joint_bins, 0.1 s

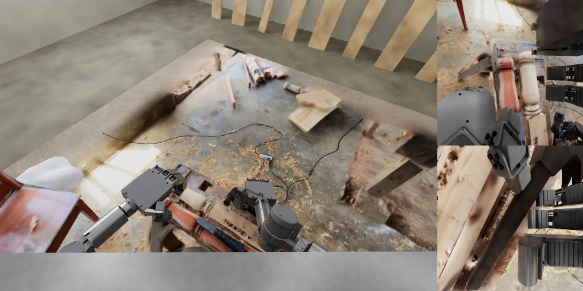R joints -104 113 -137 77 97 55 75, 375 -112 66, -28 26 -92, -73 57 38, 13, tips -60 -79 125, -65 -107 130, -33 -103 110, -6 -90 64. L joints -61 -80 -78 110 -95 -21 -80, 334 157 207, -14 -13 -98, 98 -18 -12, 56, tips -57 79 131, -67 141 126, -45 168 130, -11 105 32. Torso joints 13. Base. Camera 61 2 861, 61 0 -79, 0 -100 0

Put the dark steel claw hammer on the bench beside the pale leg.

128 128 128 128 128 128 128 24 128 128 128 128 128 128 128 128 128 128 128 128 128 128 128 128 128 128 128 117 128 128 128 128 128 128 128 128 128 128 128 128 128 128 128 128
